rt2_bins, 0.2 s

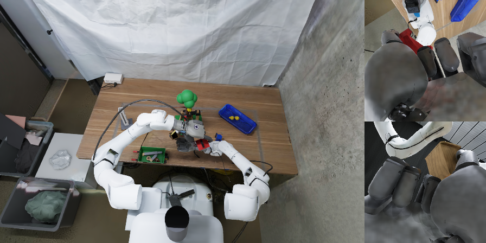R 408 69 265, -3 47 88, 24 -86 46, 38, tips -32 -143 236, -30 -191 237, -7 -141 131, 15 -145 126, 32 -145 125. L 347 -80 304, 5 -27 -96, 33 -90 28, 59, tips -54 127 240, -54 198 240, -17 134 146, 1 139 144, 16 149 121. Camera -128 5 1299, 51 3 -86, 8 -100 2

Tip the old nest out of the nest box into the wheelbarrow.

0 129 122 133 139 143 130 255 128 128 128 128 128 128 128 128 128 128 128 128 128 128 128 128 151 120 129 127 128 214 128 128 128 128 128 128 128 128 128 128 128 128 128 128 128
